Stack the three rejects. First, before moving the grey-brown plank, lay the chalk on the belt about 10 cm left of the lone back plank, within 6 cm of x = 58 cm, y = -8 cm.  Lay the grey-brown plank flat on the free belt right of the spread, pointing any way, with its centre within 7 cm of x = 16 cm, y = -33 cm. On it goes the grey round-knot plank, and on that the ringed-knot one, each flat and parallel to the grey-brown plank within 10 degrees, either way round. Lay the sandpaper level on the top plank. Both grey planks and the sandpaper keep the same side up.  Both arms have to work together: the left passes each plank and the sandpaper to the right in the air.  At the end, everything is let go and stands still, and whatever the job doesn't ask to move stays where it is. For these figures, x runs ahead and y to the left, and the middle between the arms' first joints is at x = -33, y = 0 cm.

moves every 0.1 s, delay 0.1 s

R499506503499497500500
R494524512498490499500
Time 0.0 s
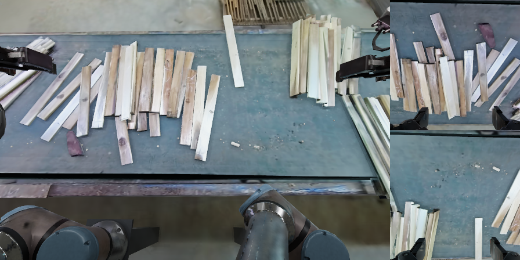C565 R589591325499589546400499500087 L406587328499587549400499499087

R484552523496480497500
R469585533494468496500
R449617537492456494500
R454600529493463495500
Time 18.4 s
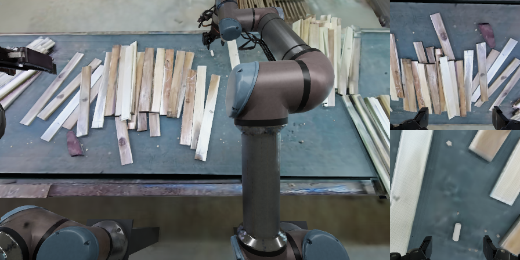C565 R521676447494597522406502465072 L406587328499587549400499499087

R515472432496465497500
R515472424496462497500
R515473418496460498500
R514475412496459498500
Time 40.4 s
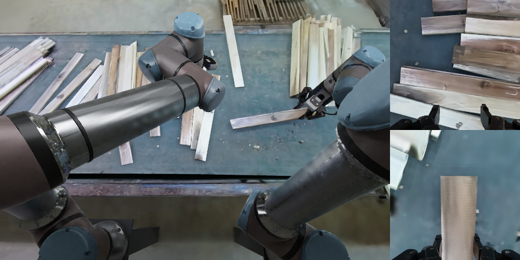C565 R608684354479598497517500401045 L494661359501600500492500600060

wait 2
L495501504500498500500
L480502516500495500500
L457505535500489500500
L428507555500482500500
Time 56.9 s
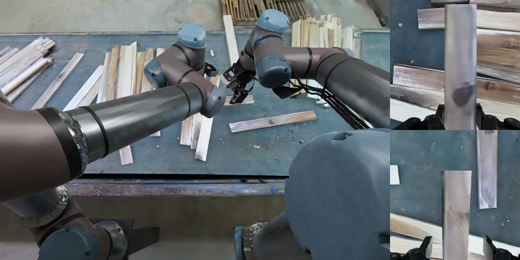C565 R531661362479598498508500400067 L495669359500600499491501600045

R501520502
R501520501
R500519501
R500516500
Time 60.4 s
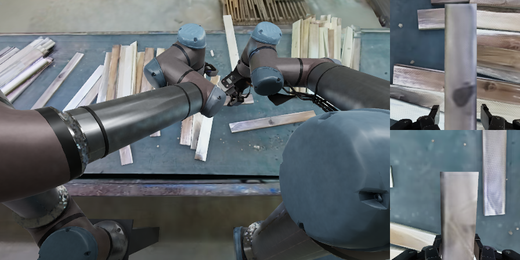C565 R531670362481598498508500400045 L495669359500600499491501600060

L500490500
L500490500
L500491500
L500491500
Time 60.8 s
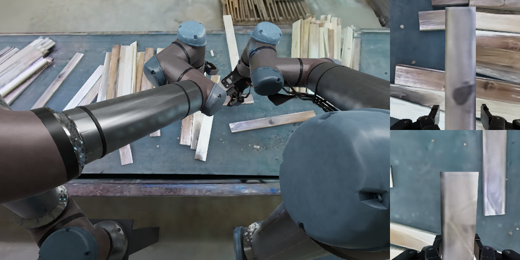C565 R531670362481598498508500400045 L495667359500600499491501600060

L500492500
L500492500
L500493500
L500493500
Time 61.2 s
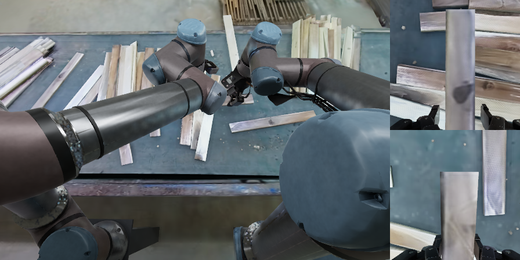C565 R531670362481598498508499400045 L495665359500600499491501600060

L500494500
L500494500
L500494500
L500494500
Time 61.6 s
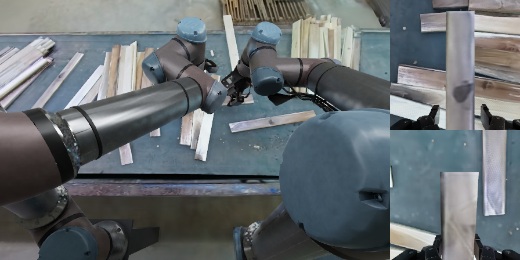C565 R531670362481598498508499400045 L495664359500600499491501600060

L500494500
L500494500
L500494500
L500494500
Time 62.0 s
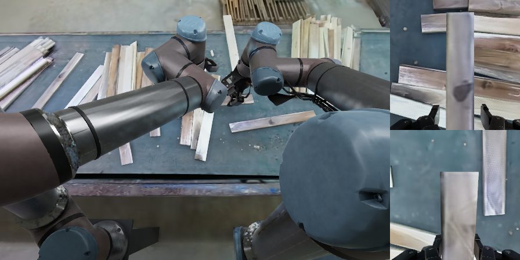C565 R531670362481598498508499400045 L495663359500600499491501600060

L500494500
L500495500
L500496500
L500497500
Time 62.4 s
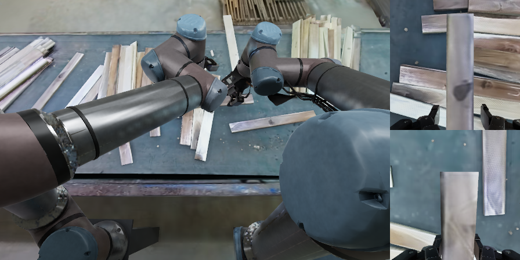C565 R531670362481598498508499400045 L495662359500600499491501600060

L500498500
hold
hold
R509502502
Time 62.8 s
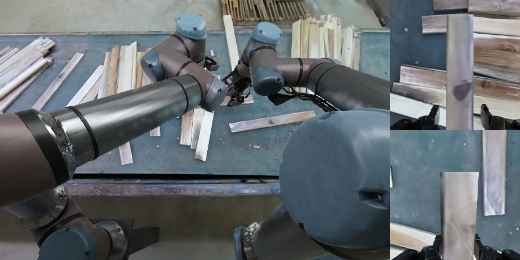C565 R531670362481598498508499400045 L495662359500600499491501600060

R533506506
R569512509501498499490
R608518509500497499490
R642523504500496500490
R620519501500496500490
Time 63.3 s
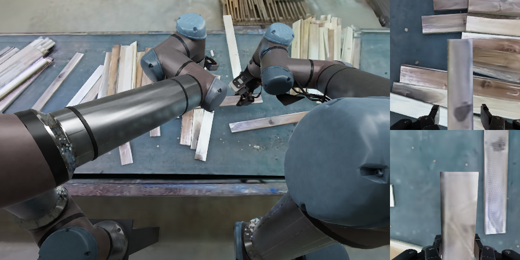C565 R545672364481598498510500400045 L495662359500600499491501600060

R633521490500496501490
R637522479500495501490
R609518480500496501490
R611518473500496501490
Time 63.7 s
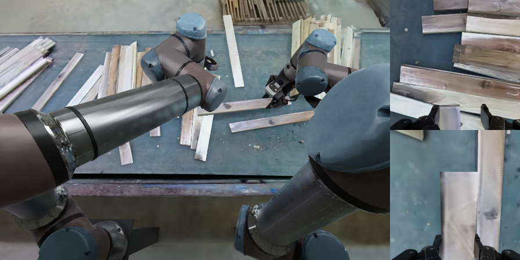C565 R577677363481598497513500401045 L495662359500600499491501600060

R599517470500497501490
R582514472
R558510479
R536506486
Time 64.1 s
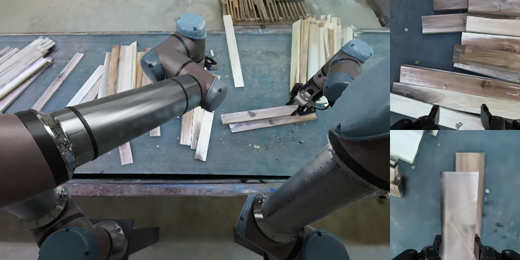C565 R601681357480598496516500401045 L495662359500600499491501600060

R519503492
R510502496
R505501498
R503500499
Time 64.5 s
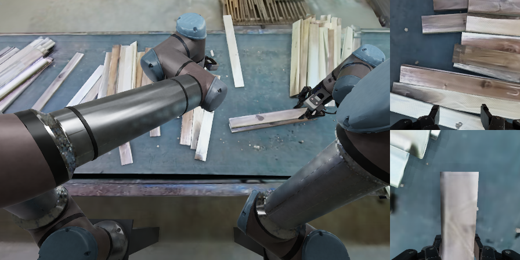C565 R607683354480598496516500401045 L495662359500600499491501600060

hold
hold
hold
hold
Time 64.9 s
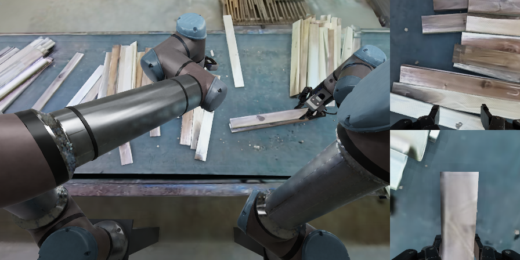C565 R608683354480598496516500401045 L495662359500600499491501600060

L496500504500499500500
L484501516500496500500
L464503534500490500500
L438505555500484500500
L408508573500477500500
L420507561500481500500
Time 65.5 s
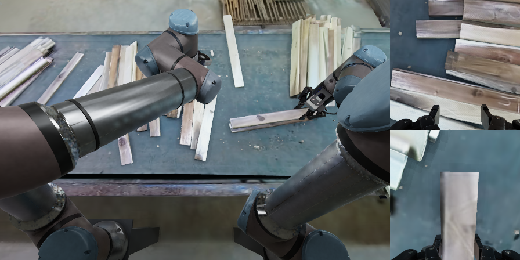C565 R608683354480598496516500401045 L487662366500600499484501599060

L395509569500476500500
L368511574500472500500
L389509559500476500500
L358513562500472500500
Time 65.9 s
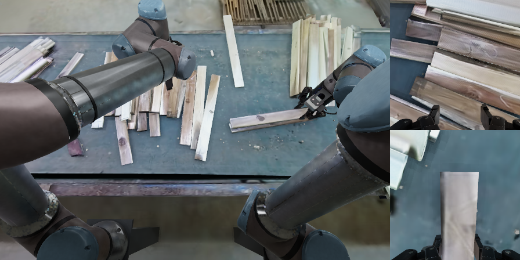C565 R608683354480598496516500401045 L463665383500600500465501594060

L392510543500479500500
L359513544500473500500
L391510531500480500500
L354514530500474500500
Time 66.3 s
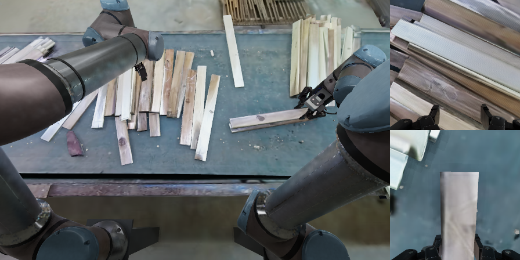C565 R608683354480598496516500401045 L433668395500600500447500585060

L386511521500480501500
L350515516500474500500
L384512509500480500500
L351516501500475500500
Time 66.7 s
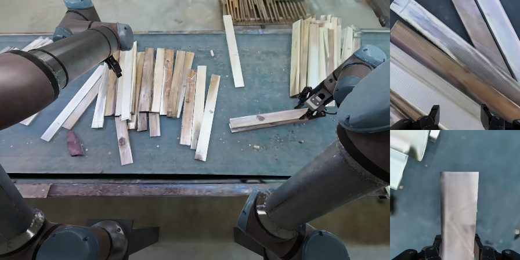C565 R608683354480598496516500401045 L402671401500600500431500573060

L386512498500481500500
L358515488500476500500
L392512488500482500500
L370515478500478500500
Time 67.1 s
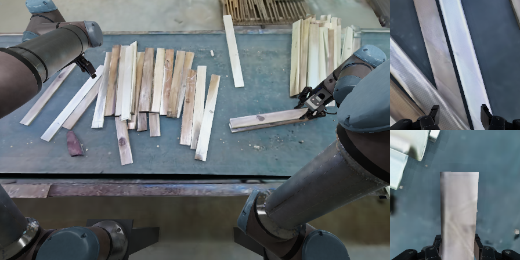C565 R608683354480598496516500401045 L371674401500600500419500559060

L402511481500484500500
L387513472500481500500
L384514465500481500500
L388514462500481500500
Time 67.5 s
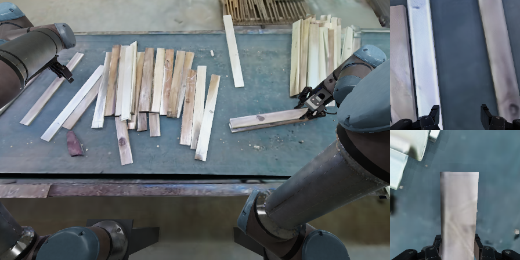C565 R608683354480598496516500401045 L344677396500600500411500546060

L407512466500484500500
L436508475500489500500
L462505485500493500500
L480502492500497500500
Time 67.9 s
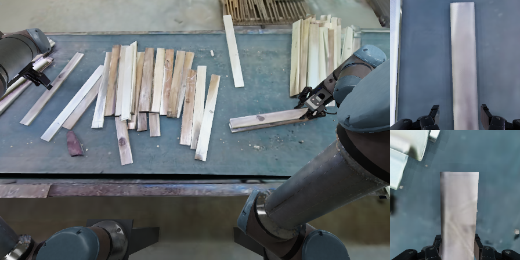C565 R608683354480598496516500401045 L321680389500600500406500533060

L491501496
L496500498
L498500499
hold
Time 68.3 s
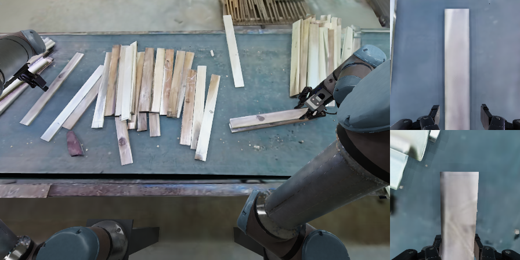C565 R608683354480598496516500401045 L318681387500600500405500532060

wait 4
R500504500500499501490 L502506500
R500508500 L503512499
R500509500 L504513499
R500512500 L504517499
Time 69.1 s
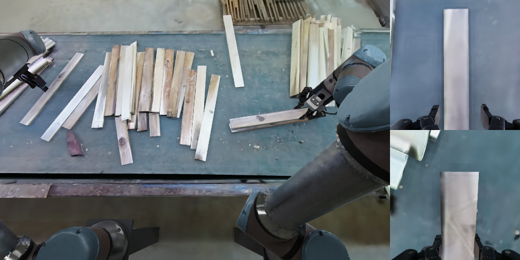C565 R608683354480598496517500401045 L318681387500600500405500532060

R499513500 L504519499
R499514499 L503520499
R499513499 L503521499
R499512499 L502521500
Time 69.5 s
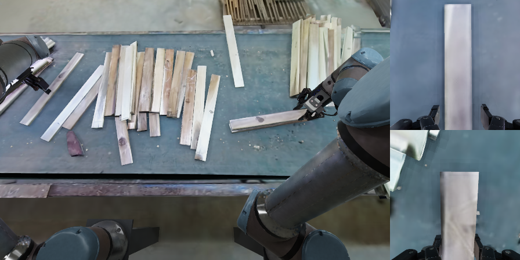C565 R608686354479598496517500401045 L318686387500600500405500532060

R499510499 L502519500
R499510499 L501517500
R499507499 L501512500
R499505499 L501508500
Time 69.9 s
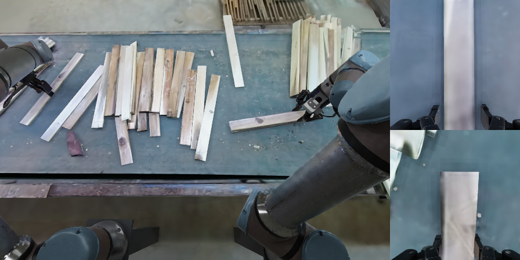C565 R608688354479598496517500401045 L318690387500600500405500532060

R499504499500500501527 L501505500500499500460
R499503499500500501527 L501503500500499500460
R499502499500500501527 L501501500500499500460
R500502499500500501527
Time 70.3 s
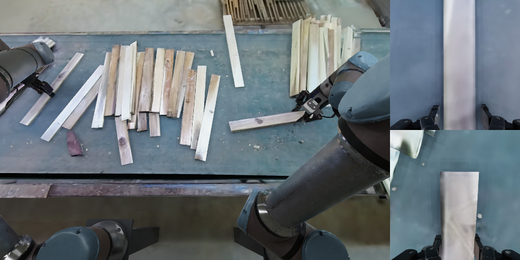C565 R608689354479598497517500401048 L318692387500600500405500531053

R500501500500500501522 L501500500500500500460
R500500500499500500505 L500499500500500500460
L500499500500500500460
L500499500500500500460
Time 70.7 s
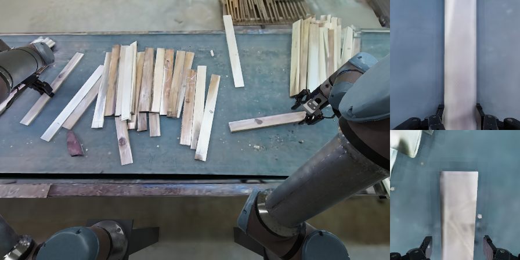C565 R607689354478598496517500401072 L319692387500600500405500531045

hold
hold
hold
hold
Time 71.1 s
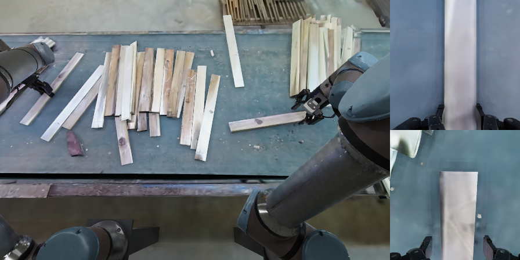C565 R607689354479598496517499401072 L319692387500600500405500531045

hold
R500496500 L500493500
R500491500 L500487500
R500491500 L500487500
R500487500 L500481501
R500485500 L499478502
R500485500 L499478501
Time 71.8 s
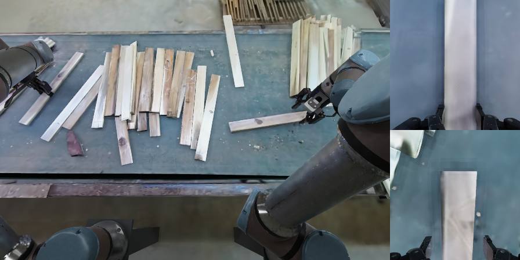C565 R607687354479598495517499401072 L319690386500600500405500531045

R500484500 L499476501
R500485500 L499474501
R500486500 L499476501
R501490500 L499480501
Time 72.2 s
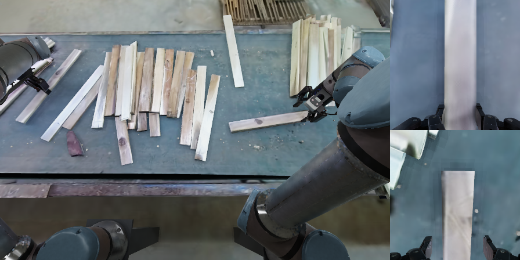C565 R607684354479598495517499401072 L319685386500600500405500531045

R501493500 L500484501
R501496500 L500487501
R501497500 L499489501
R500498500 L499491501
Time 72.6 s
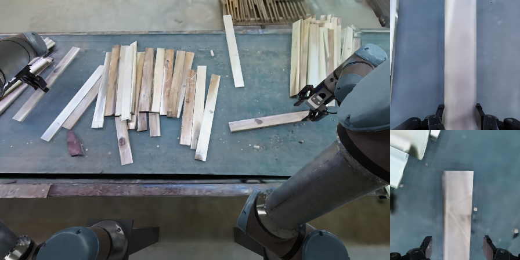C565 R607682354479598495517499401072 L319682386500600500405500531045

L499491501
L499492501
L499492501
L499492501
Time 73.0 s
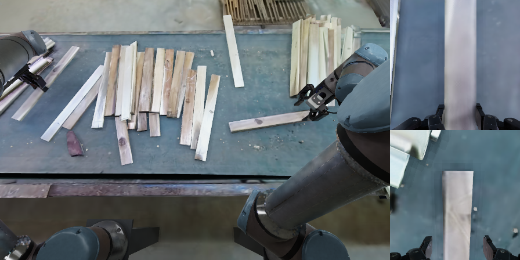C565 R607681354479598496517499402072 L319681386500600500405500531045

L499491501
L499491501
L499492501
L499493501
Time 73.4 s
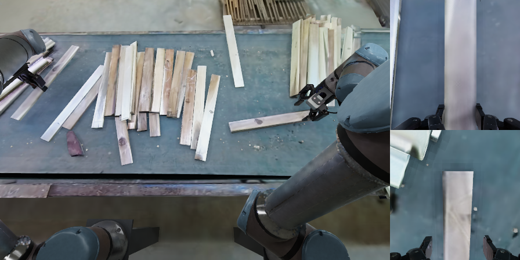C565 R607681354479598496517499401072 L319680386500600500405500531045

L499494500
L499495500
L499496500
L499497500
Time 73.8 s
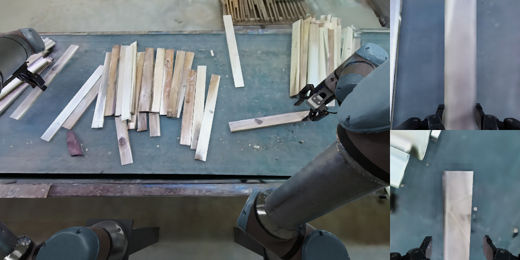C565 R607681354479598496517499401072 L319679387500600500405500531045

hold
hold
hold
hold
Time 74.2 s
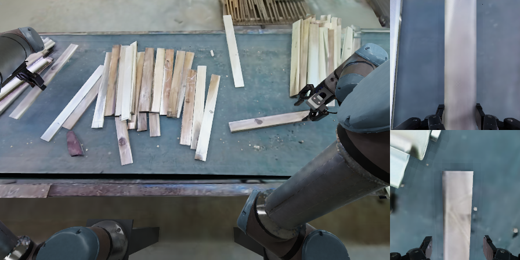C565 R607681354479598496517499401072 L319678387500600500405500531045

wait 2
R493498504
R471492512500501500500
R439482523500502499500
R401471532501503499500
R367459534501505498500
R387465526501504499500
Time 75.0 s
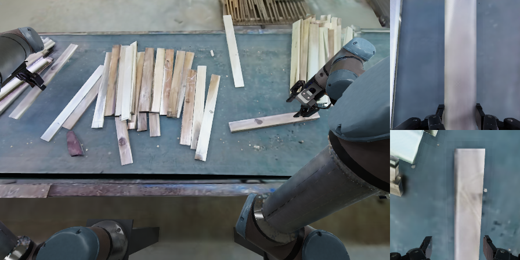C565 R595678359479598496516499401072 L319678387500600500405500531045

R369461519501504499500
R403470511501503499500
R387466505501504500500
R379464497501504500500
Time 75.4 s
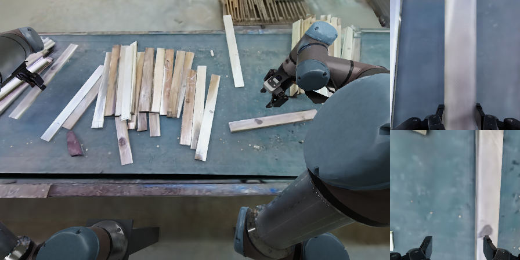C565 R566670364480598497512499401072 L318678387500600500405500531045

R402470495500503500500
R405471490500503501500
R426476490
R448482492
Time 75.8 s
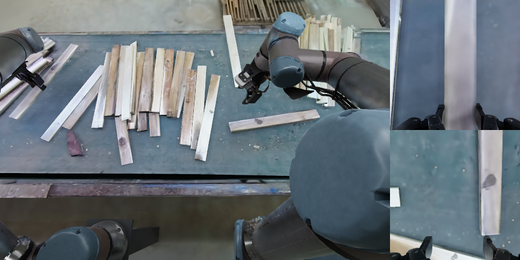C565 R541663363480598498509499400072 L319678387500600500405500531045

R467488495
R482492497
R491495499
R495496499
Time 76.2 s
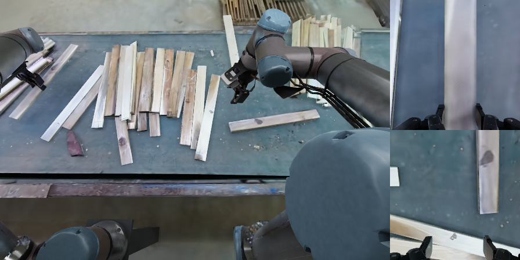C565 R531660361479598498508499400072 L319678387500600500405500531045

R497497500
R498498500
hold
hold
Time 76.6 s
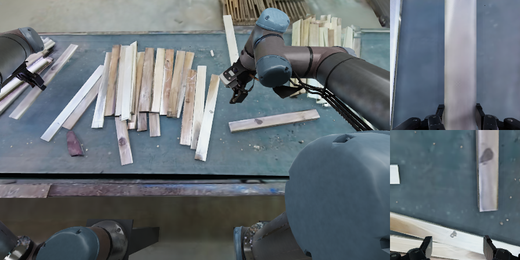C565 R530660361479598498508500400072 L319678387500600500405500531045

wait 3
L507499503500501500490
L527498511500505500490
L558495523500510500490
L596491534500517500490
L636487541500523500490
